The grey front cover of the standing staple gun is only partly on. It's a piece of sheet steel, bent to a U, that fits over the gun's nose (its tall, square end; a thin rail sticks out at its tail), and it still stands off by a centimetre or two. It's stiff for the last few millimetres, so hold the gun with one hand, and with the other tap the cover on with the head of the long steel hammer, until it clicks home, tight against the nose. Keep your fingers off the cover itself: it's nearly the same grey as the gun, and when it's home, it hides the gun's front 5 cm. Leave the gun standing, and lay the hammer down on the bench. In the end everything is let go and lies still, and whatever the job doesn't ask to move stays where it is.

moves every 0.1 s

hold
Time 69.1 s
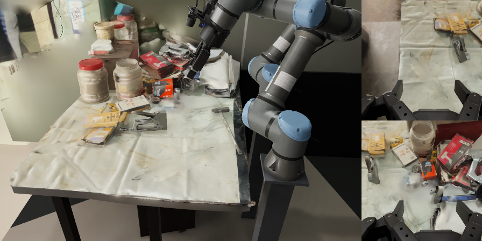C533 R520593606454589507513498599087 L504594462454588508513498599088

L497501501499503499500
L494502501498507499500
L491502502496512498500
L488503503496515498500
L485505505495518497500
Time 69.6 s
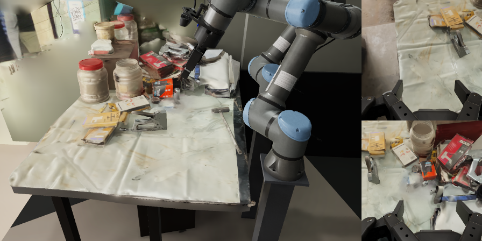C533 R520593606454589507513498599087 L500595463457590511528501596088

L482507505494521497500
L480509507493525496500
L476511509493528496500
L474514512493530496500
L472516514493532496500
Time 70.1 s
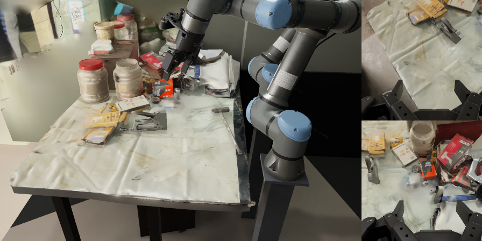C533 R520593606454589507513498599087 L492599467467593516561507579088

L470518516493534496500
L469522519493537496500
L468525523493538497500
L468529526494540497500
L467531530495540497500
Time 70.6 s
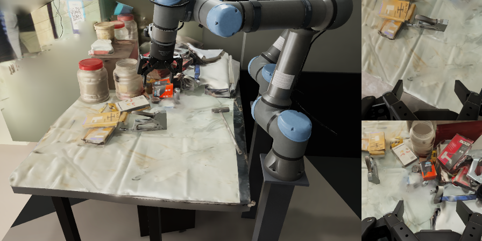C533 R520593606454589507513498599087 L476611477486597521596509525088

L468535532495541497500
L470538536496541497500
L472540538497541497500
L474542541498541496500
L477544542498540496500
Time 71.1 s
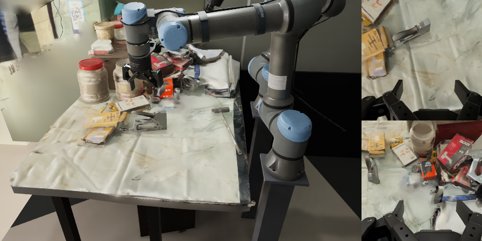C533 R520593606454589507513498599087 L463629494504598519592504460088

L480545543499539496500
L484545544500538496500
L487545544500537496500
L490544542500535496500
L493543540501532497500
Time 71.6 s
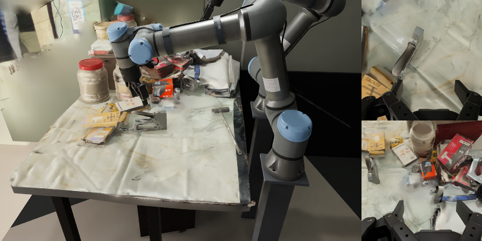C533 R520593606454589507513498599087 L456647512518598512558499419088

L495540537502529496500
L498537534502526497500
L499533530501523497500
L501529526501519497500
L500523521501515497500
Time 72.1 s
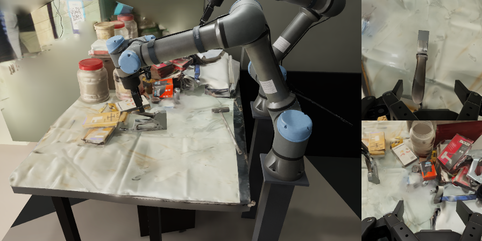C533 R520593606454589507513498599087 L455665528527596505520500402088

L501517515501511498500
L501510509500507499500
L500505504500503500500
hold
hold
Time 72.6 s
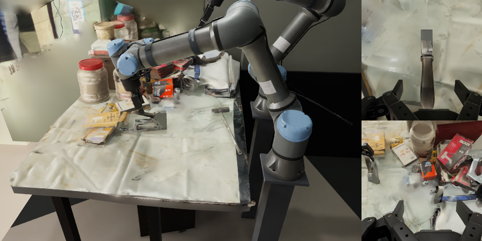C533 R520593606454589507513498599087 L456668531529596503512500401088

hold
hold
L501515500
L503543501500498500500
L505554501
L504535501
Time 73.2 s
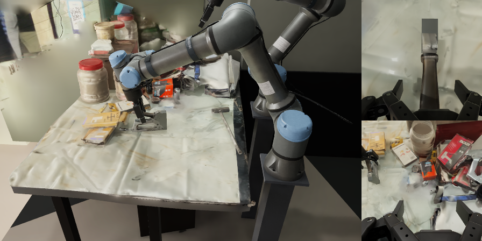C533 R520593606454589507513498599087 L457681531529596504513500401088

L502510500
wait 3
R500501499
R499504496499501500500
R497509492497503499500
R495514488496505499500
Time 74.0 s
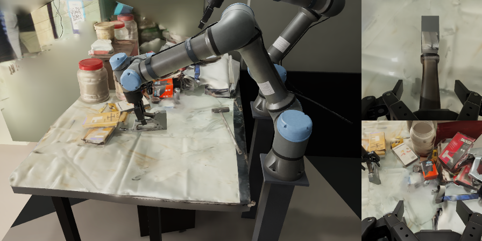C533 R520595605455589507514499599087 L457683531529596504513500401088

R494519484494506498500
R494524479494507497500
R494528476492508496500
R494532472492510496500
R495535470491511496500
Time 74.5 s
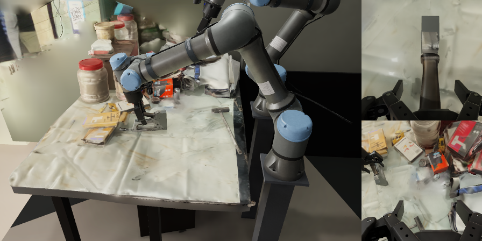C533 R517607594460592502528510596087 L457683531529596504513500401088

R497538467491513495500
R499541466491514494500
R502543464491515494500
R504545463491515493500
R507546463492516493500
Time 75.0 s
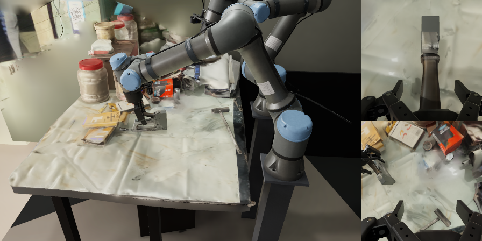C533 R517626578469595497550519584087 L457683531529596504513500401088

R510547464492516492500
R514547465493517492500
R517547467494517492500
R519546468495518492500
R521546471496518492500
